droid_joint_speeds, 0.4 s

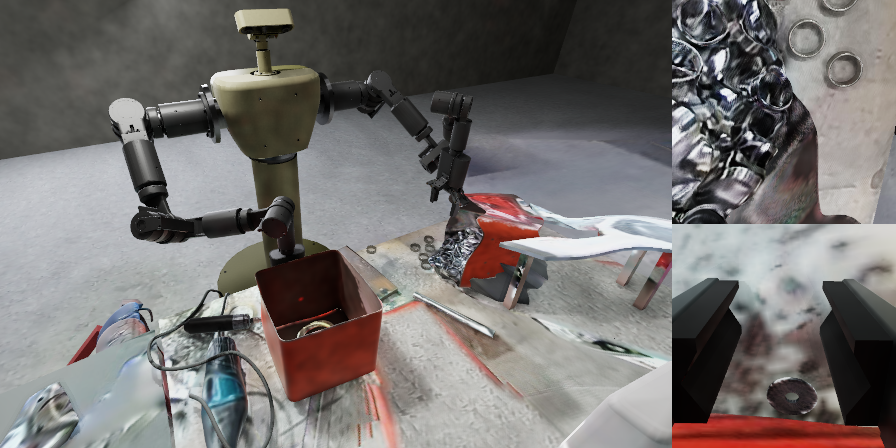R joints -40 91 33 -73 40 103 -120, 373 -111 18, 0 0 -100, 7 100 0, 32. L joints -135 -66 121 -112 -58 135 34, 390 430 203, -6 3 -100, -100 -4 6, 78. Camera 1097 -350 821, -73 39 -56, 47 88 0

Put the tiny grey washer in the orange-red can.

[0.03, 0.03, 0.00, 0.10, -0.03, -0.03, -0.04, 0.46, 0.00, 0.00, 0.00, 0.00, 0.00, 0.00, 0.00, 0.00]
